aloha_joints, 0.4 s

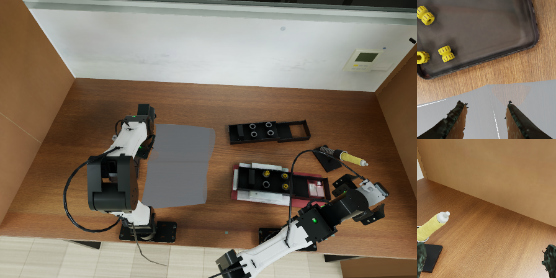R joints -61 11 21 -23 -1 0, 115 -443 246, 49 -84 -21, -86 -50 0, 93. L joints 3 88 59 -53 -17 -74, 281 315 105, 11 30 -95, 98 -20 6, 34. Camera -145 38 925, 52 1 -85, 5 -100 2
[0.053, 1.532, 1.025, -0.927, -0.298, -1.297, 0.36, -1.059, 0.195, 0.373, -0.397, -0.011, 0.003, 0.99]

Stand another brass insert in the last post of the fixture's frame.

[0.484, 1.769, 1.185, -0.870, -0.165, -1.124, 0.36, -1.059, 0.195, 0.373, -0.397, -0.012, 0.003, 1.00]
